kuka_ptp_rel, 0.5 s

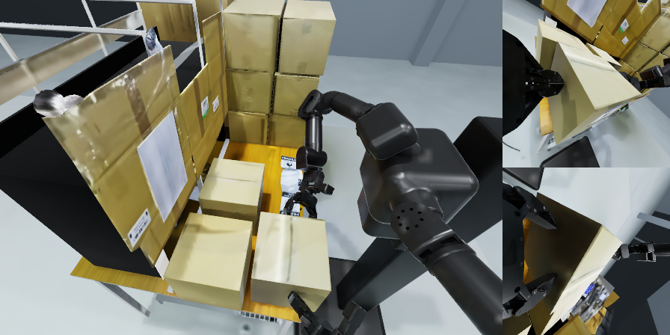R joints 96 -126 -46 -133 -15 4 -19, 256 51 187, 26 88 -39, 83 0 56, 103. L joints -47 109 -94 -111 -8 -44 9, 259 311 211, 49 -71 -51, -72 0 -69, 0. Camera 361 552 1041, 11 -69 -72, -99 -16 1

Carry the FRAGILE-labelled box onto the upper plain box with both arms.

R: PTP_REL {A1 -1.79, A2 1.48, A3 -0.14, A4 -2.22, A5 -0.85, A6 0.51, A7 1.21}
L: PTP_REL {A1 -0.16, A2 2.34, A3 1.16, A4 -2.00, A5 1.31, A6 -0.21, A7 -1.51}
